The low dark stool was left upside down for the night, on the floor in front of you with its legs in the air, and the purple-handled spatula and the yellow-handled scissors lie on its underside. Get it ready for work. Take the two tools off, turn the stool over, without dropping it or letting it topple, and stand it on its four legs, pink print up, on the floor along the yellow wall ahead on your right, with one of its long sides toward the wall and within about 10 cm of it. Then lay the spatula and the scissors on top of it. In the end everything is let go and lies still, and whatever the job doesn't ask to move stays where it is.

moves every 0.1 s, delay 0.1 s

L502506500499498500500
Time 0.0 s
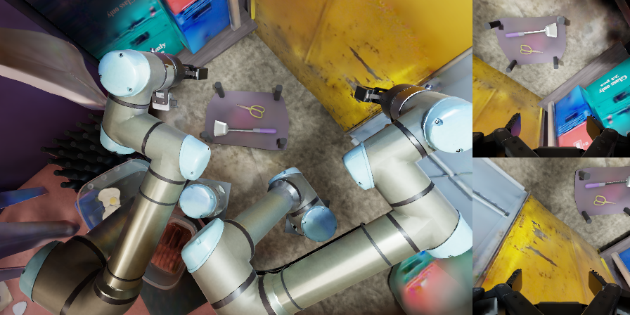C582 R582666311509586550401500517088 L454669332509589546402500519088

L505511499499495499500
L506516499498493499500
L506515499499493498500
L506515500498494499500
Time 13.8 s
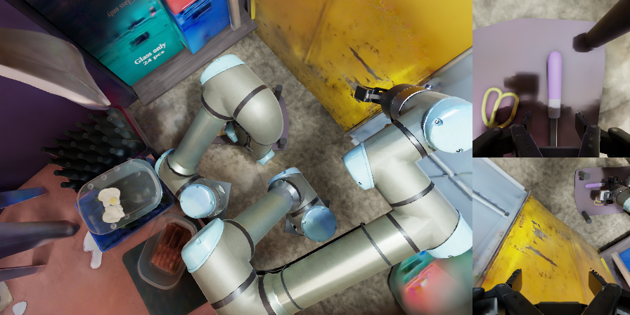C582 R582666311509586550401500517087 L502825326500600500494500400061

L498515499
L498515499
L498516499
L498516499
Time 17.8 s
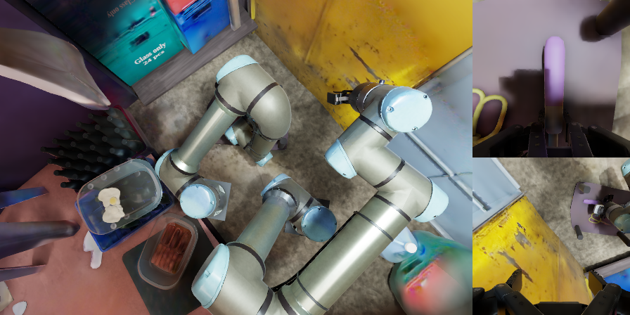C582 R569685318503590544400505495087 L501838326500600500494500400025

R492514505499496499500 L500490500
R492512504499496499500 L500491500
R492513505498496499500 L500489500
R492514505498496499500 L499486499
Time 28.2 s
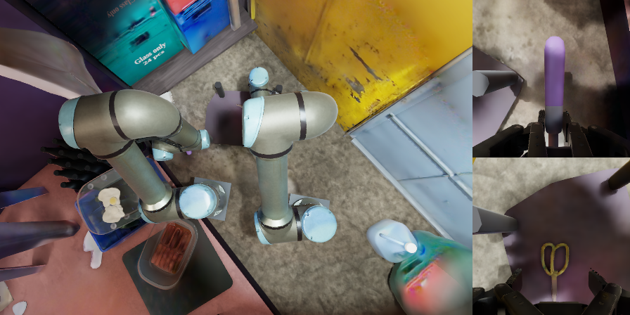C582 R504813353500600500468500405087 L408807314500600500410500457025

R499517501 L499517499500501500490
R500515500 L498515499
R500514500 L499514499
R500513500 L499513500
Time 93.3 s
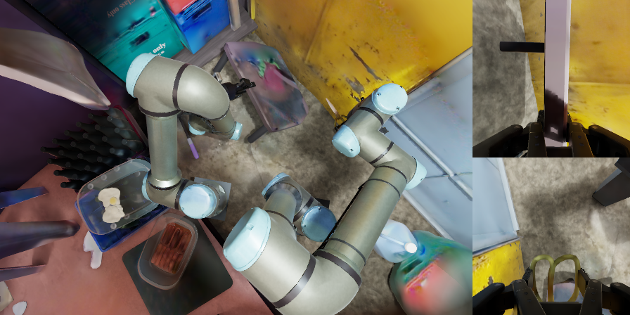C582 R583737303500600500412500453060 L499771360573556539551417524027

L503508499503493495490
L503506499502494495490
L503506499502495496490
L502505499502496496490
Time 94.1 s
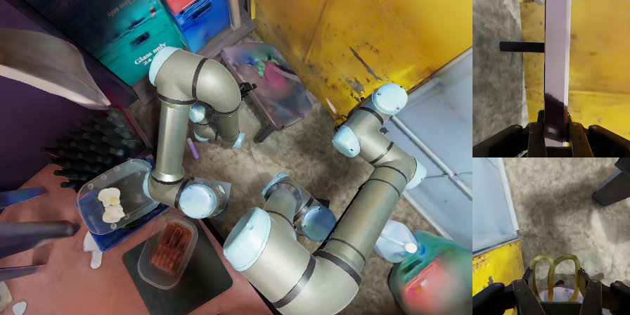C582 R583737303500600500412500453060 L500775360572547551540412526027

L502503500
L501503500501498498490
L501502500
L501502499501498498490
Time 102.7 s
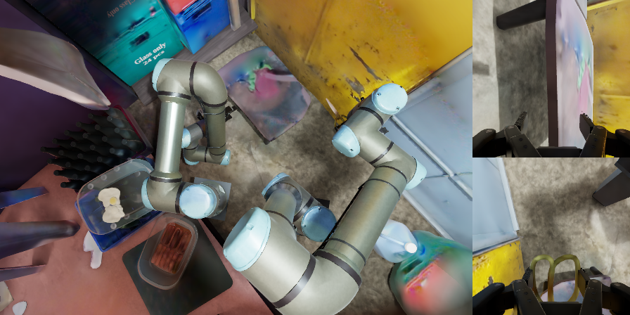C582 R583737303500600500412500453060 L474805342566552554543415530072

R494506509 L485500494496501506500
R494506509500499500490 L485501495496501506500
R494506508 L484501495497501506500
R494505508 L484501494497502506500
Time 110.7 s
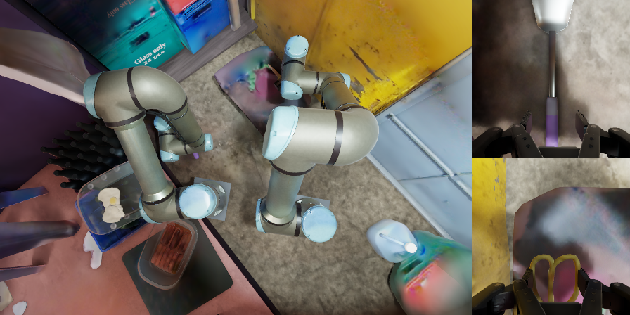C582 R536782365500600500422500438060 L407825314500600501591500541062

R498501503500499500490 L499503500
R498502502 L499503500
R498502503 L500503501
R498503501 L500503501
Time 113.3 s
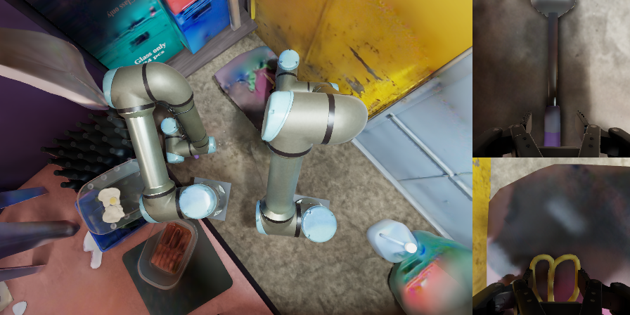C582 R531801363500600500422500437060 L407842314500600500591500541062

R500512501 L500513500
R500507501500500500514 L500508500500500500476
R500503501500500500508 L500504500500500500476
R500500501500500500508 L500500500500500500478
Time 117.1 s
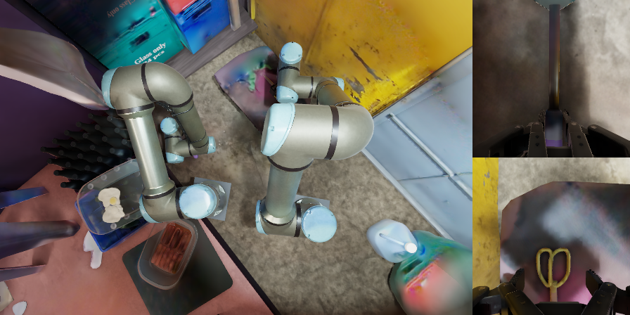C582 R532788362500600500422500437082 L407841314500600500591500541025

R508486492500501500500 L500483501
R508486492 L500483501
R507486492 L500483500
R507486492 L500483500
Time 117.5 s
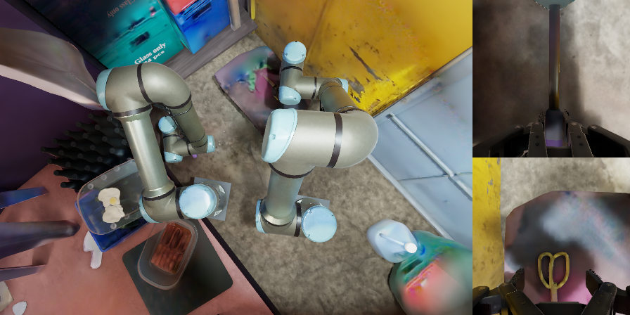C582 R534783360500600500422500438082 L407835314500600500591500541025

R507486492500501500500 L500483501
R507488493 L500485501
R508489492 L499485501
R509490490 L500485500
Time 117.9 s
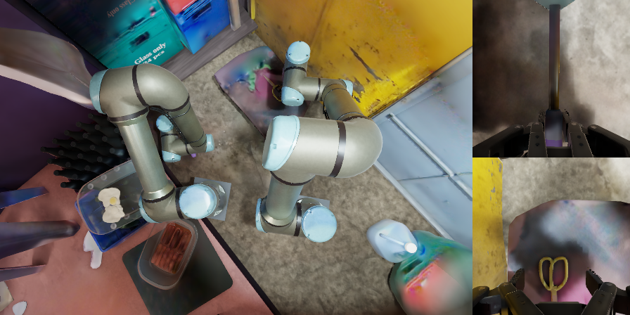C582 R537779357500600500421500439082 L407830314500600500591500541025

R510490488500501500500 L500483500
R510490489 L500483500
R510491489 L500483501
R510490489501501500500 L500483501
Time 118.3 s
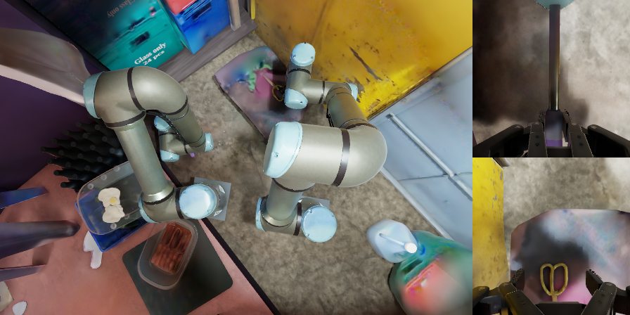C582 R539776354500600499420500439082 L407825314500600500591500541025

R510491488 L500483501
R509491490 L500485500
R509491490500501500500 L500485500
R509491490 L500484500
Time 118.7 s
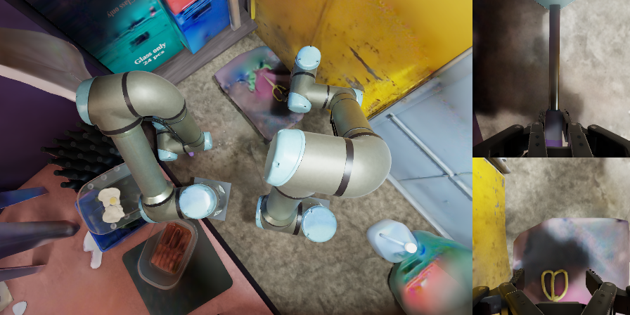C582 R543773349500600500420500440082 L407818314500600500591500541025

R510491489 L499483501
R510491489500501500500 L499483501
R510490489 L500484500
R509490489 L500483500
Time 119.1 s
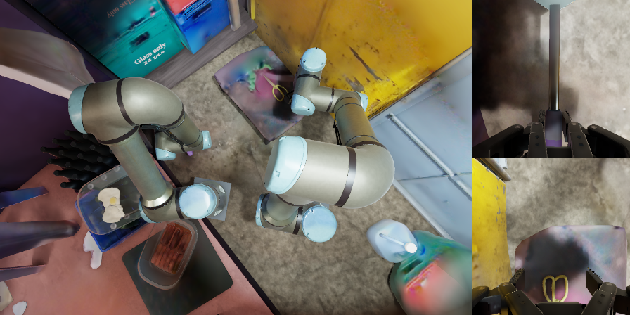C582 R547770346500600500419500441082 L407813314500600500591500541025

R509491489500501500500 L500483500
R509492489 L500484501
R510492489500502500504 L500485500
R510491489 L500485501
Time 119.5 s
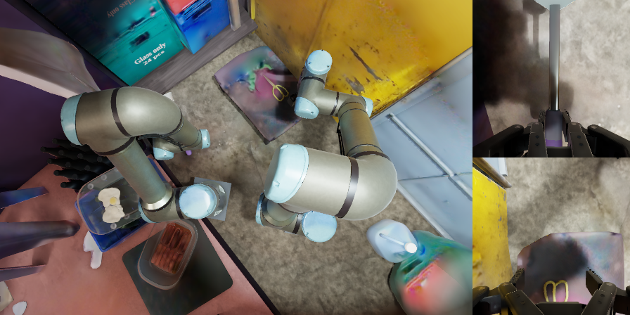C582 R550767342500600500418500442082 L407807314500600500591500541025

R510491489 L501483501
R509491489 L501483501
R509491489501501500500 L501483500
R509491488 L501484500
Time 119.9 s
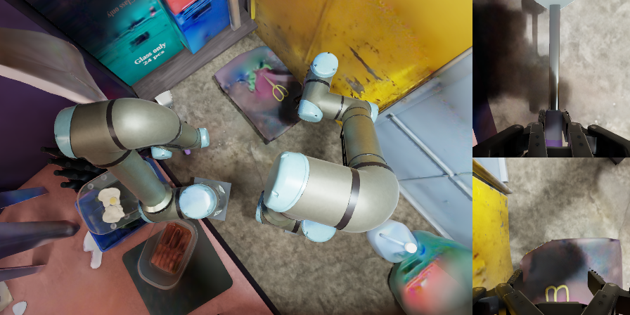C582 R553764338500600500418500443086 L408801314500600500591500541025

R510491488 L501484501
R509491489500501500500 L501485501
R509491490 L503486502
R509491489 L506486503
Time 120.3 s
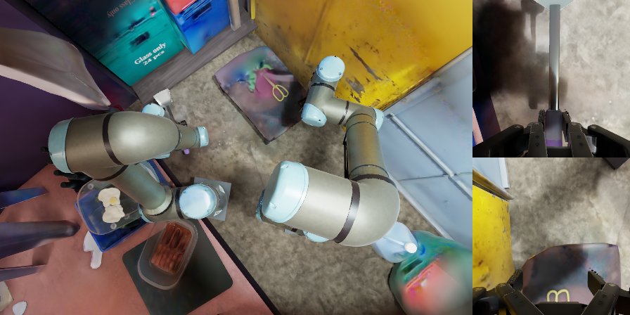C582 R556761335500600500417500444086 L408796314500600500591500541025

R510491489 L508486503
R510491488500501500500 L508486503
R510491489 L508486503
R509491488 L509486503500499500490
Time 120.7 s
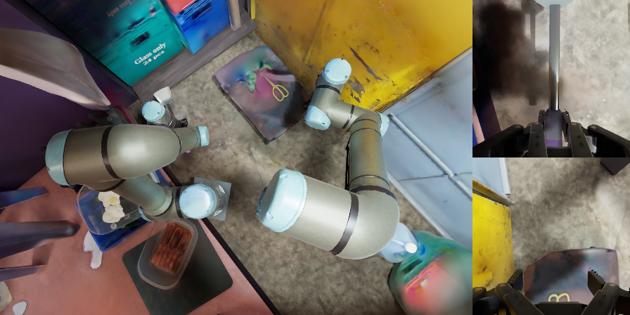C582 R560758330500600500416500445086 L411791315500600500591500541025

R509492489500501500500 L509486504
R509492489 L508488503
R509492490 L509491504
R509491489500501500500 L512494505500499500490
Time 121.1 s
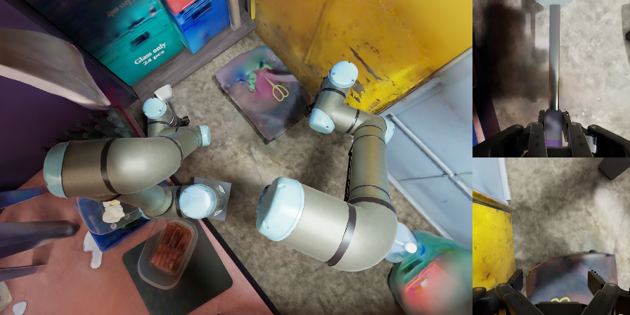C582 R563755327500600500416500446086 L414787316500600500591500542025

R509492488 L515496505
R510491488 L515496506500498500490
R510492488500501500500 L515496505
R510491489 L515496505
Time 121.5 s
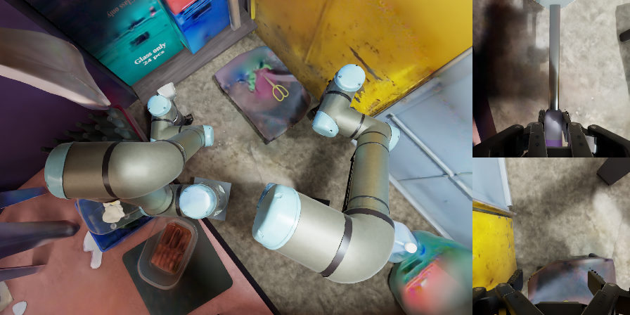C582 R566752323500600500415500447086 L419785317500600499590501544025

R509492489500502500500 L515495505
R508492490 L513496505500499500490
R508492489 L514497505
R509492489 L515499506501498500490
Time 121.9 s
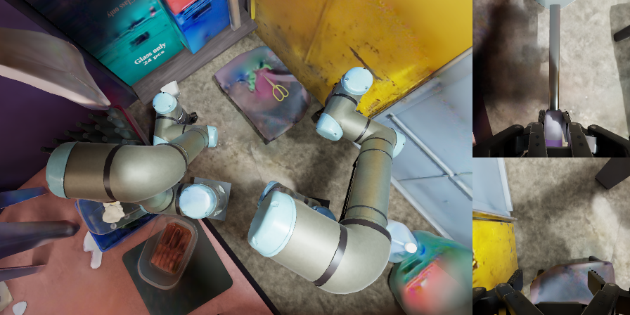C582 R570749319500600500414499448086 L424784319500600499590501544025

R510491488500501500500 L516499506
R510491488 L515500505
R509491488 L515500505500499500490
R509492489501501500500 L515500505
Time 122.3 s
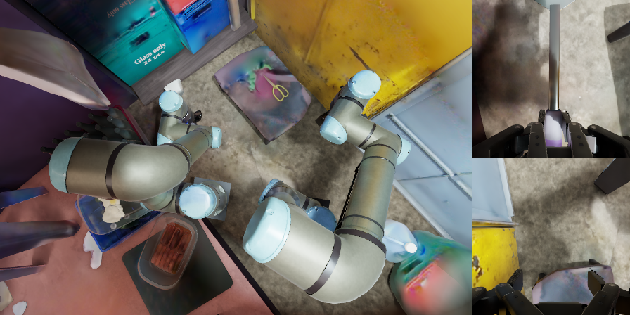C582 R573746316500600500414499449086 L428784321500600500589500546025

R509492489 L515500505
R509492489 L514500504500499500490
R509492489500501500500 L514500505
R509492489 L515500505
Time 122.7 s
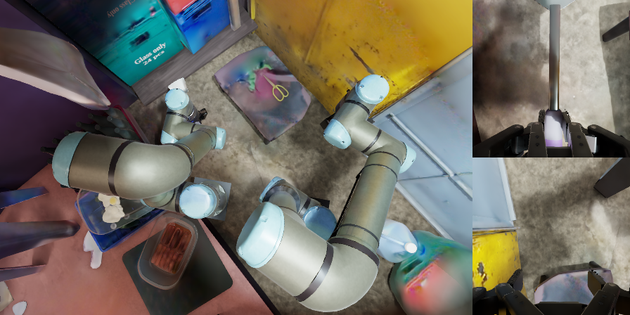C582 R576743311500600500413500450086 L434784322500600500588500547025

R509492489 L516500506500499499490
R509492488500501499500 L516500505
R509492488 L515500505500498500490
R509492488 L516501505
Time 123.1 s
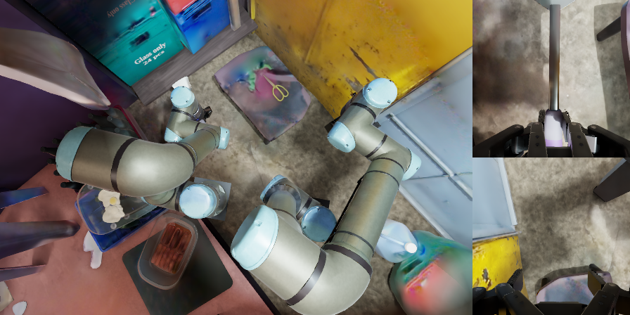C582 R580740308500600500413500451086 L440784324500600500588500548025

R509491489500501500500 L515501505
R509492490 L514500505
R506495494 L514500506500499500490
R503497497 L515500505
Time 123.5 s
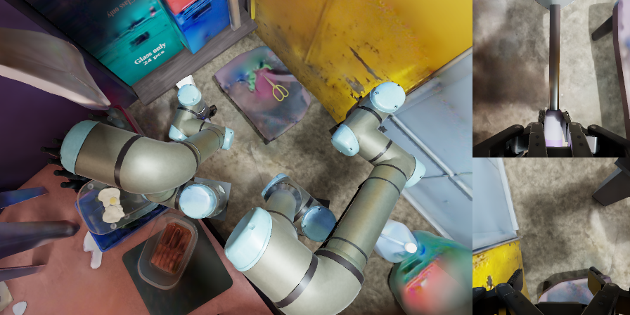C582 R583737304500600500412500452086 L445784326500600500587500549025

R500499500 L516501505500498500490
L516500505
L516500506
L517500506500499499490
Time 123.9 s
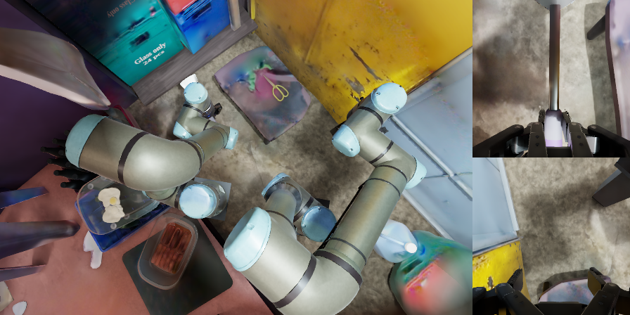C582 R583737303500600500412500452086 L451784328500600500586500551025

L516500505
L514500504
L514500505500499500490
L514501505
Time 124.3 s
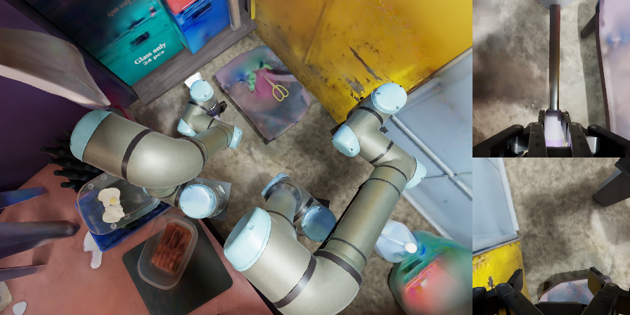C582 R583737303500600500412500452086 L456784329500600500586500551025

L516500505
L516500505500499500490
L516500505
L516501506500498500490
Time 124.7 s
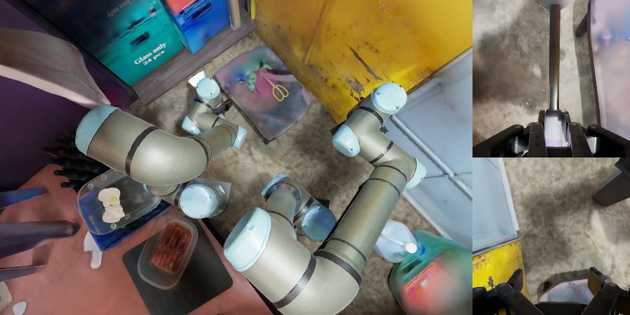C582 R583737303500600500412500452086 L461784331500600500585500553025

L516500505
L514500504
L513500504
L514501505500499500490
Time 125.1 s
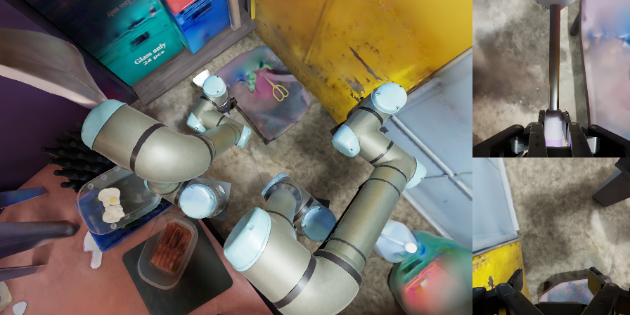C582 R583737303500600500412500452086 L467784333500600500584500554025

L516500506
L516500505500498500490
L516500505
L516501505
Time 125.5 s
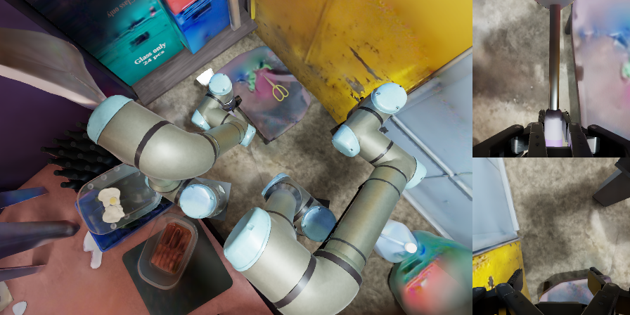C582 R583737303500600500412500452086 L471784334500600500584500555025

L516500506
L513500504500499500490
L513500504
L514501504500498500490
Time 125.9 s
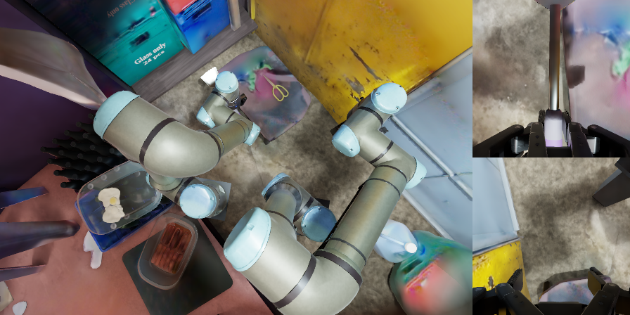C582 R583737303500600500412500452086 L477785336500600500583500556025

L516500506
L516500505
L516500505500499500490
L516501505
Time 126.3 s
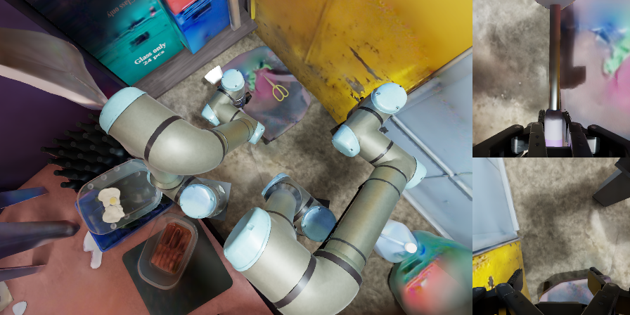C582 R583737303500600500412500452086 L482785338500600500582500557025

L516501506
L513500505500499500490
L514500504
L514500504
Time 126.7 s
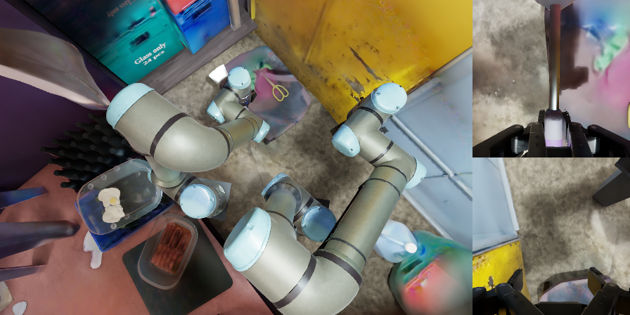C582 R583737303500600500412500452086 L488785340500600500581500558025

L516501505499499500490
L516500506
L516500505500498500490
L517500505
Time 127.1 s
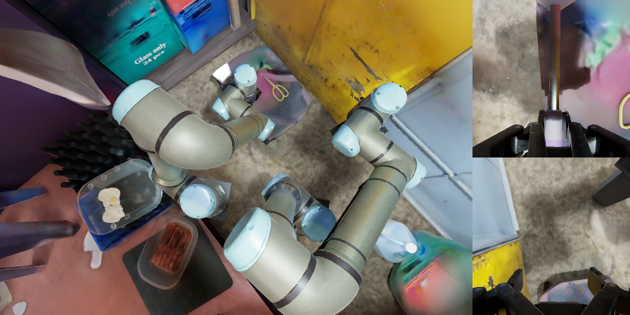C582 R583737303500600500412500452086 L493785342500600500581500559025

L515501505
L514500505
L512500504500499500490
L511500503
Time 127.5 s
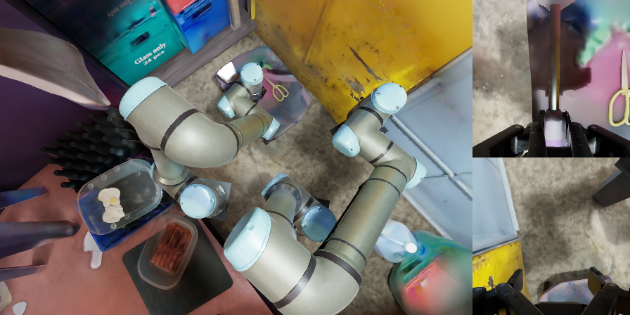C582 R583737303500600500412500452086 L499785343500600500580500560025

L511501504
L510500503
L509500503500499500490
L508500502
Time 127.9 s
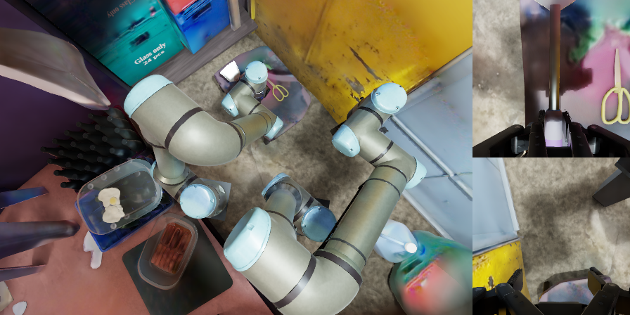C582 R583737303500600500412500452086 L502785344500600500579500561025

L507501502
L507500502
L506500502
L505500502
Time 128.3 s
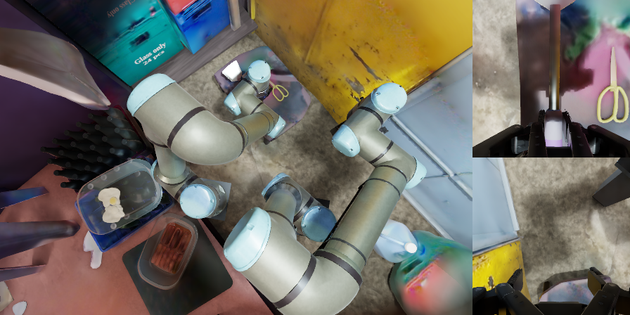C582 R583737303500600500412500452086 L505785345500600500579500561025

L504500502
L504500502500499500490
L504500502
L504501501
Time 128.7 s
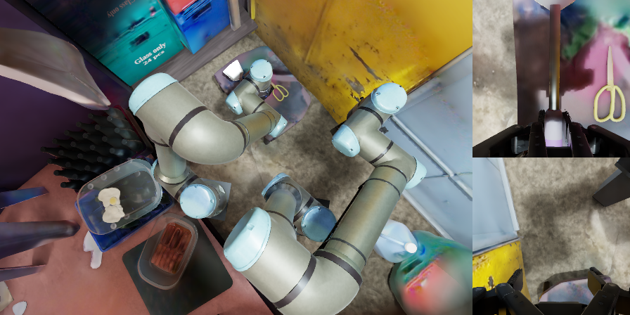C582 R583737303500600500412500452086 L506785346500600500579500562025

L504500501
L503500501
L503500501
L503500501
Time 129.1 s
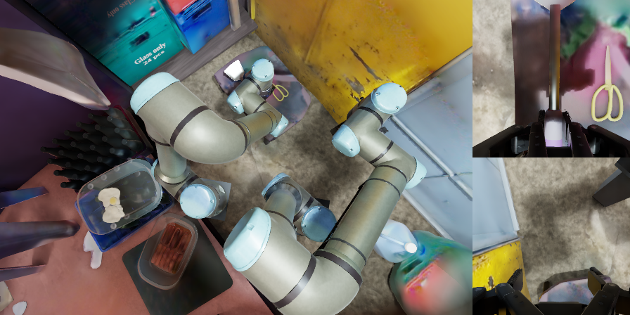C582 R583737303500600500412500452086 L508785346500600500578500562025

L503500501
L503500501
L503500501
L503500501
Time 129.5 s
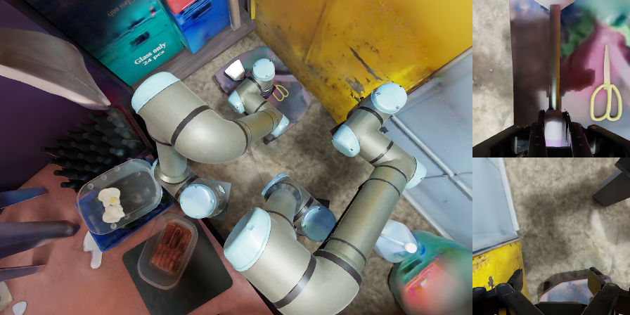C582 R583737303500600500412500452086 L509785346500600500578500562025

L503500501
L503501501
L503500501
hold
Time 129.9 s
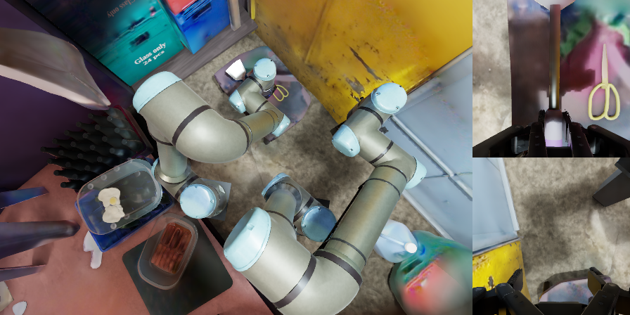C582 R583737303500600500412500452086 L510785347500600500578500562025

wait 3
L500506500
L500512500
L500517500
L499512500
L499512500
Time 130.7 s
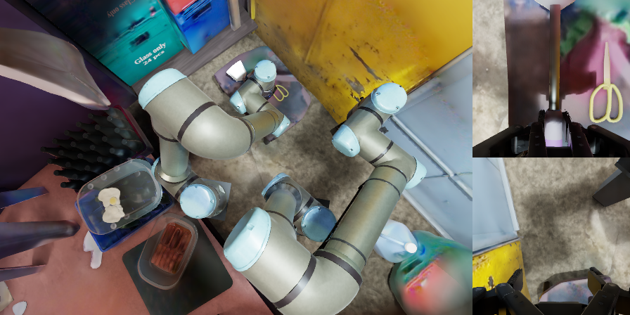C582 R583737303500600500412500452086 L510788347500600500578500562025

L499513500
L499517499
L499517499
L499517499
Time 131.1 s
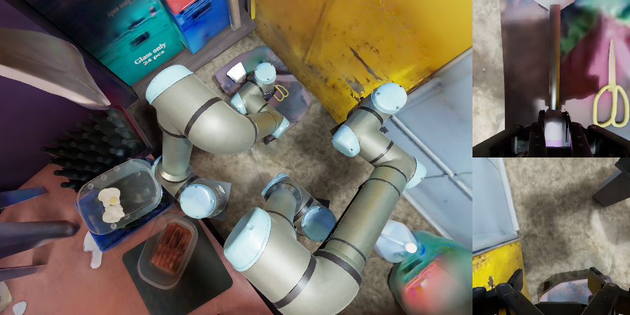C582 R583737303500600500412500452086 L510794347500600500578500562025

L500512499
L499512499
L499513499
L499517500
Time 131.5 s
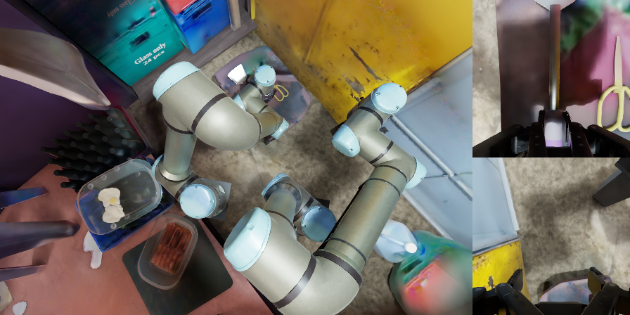C582 R583737303500600500412500452086 L510798347500600500578500562025

L499515500
L499514500
L500508500500499500514
L500504500499499500510
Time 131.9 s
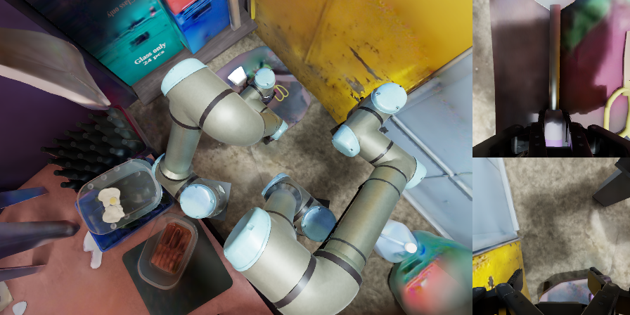C582 R583737303500600500412500452086 L510803347500600500578500562025

L500500500500499500510
hold
hold
hold
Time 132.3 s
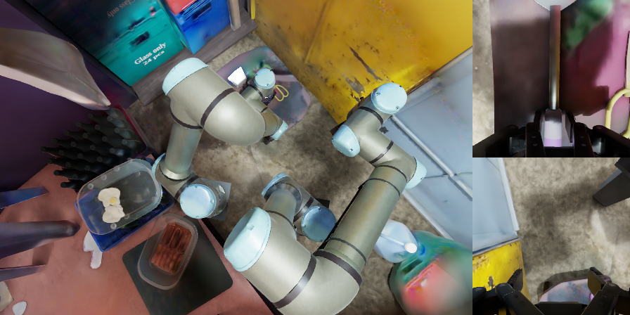C582 R583737303500600500412500452086 L510804347500600500578500563035

hold
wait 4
L500500500500500500517
L500500500500500500517
L500500500500500500515
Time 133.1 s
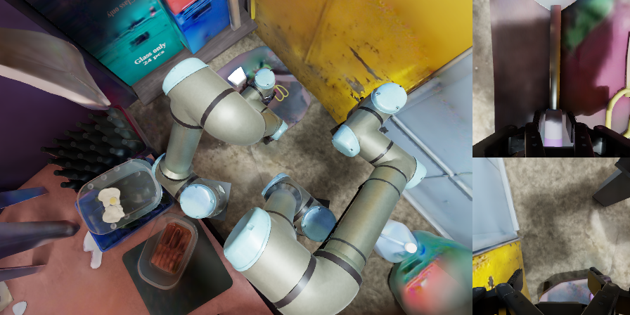C582 R583737303500600500412500452086 L510804347500600500578500563043

hold
hold
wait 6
L500494500
L500488500
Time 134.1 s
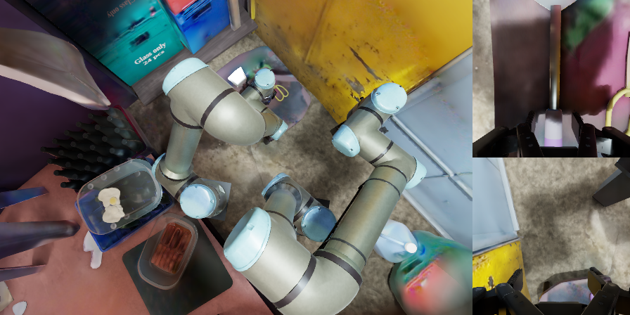C582 R583737303500600500412500452086 L510804347500600500578500563052

L500482501
L500482501
L500487501
L500487500500500500509
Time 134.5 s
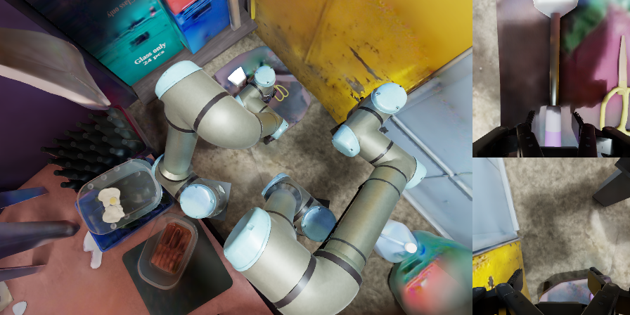C582 R583737303500600500412500452086 L510799347500600500578500563052

L499486500500500500509
L499482501500500500508
L499483501
L499483501
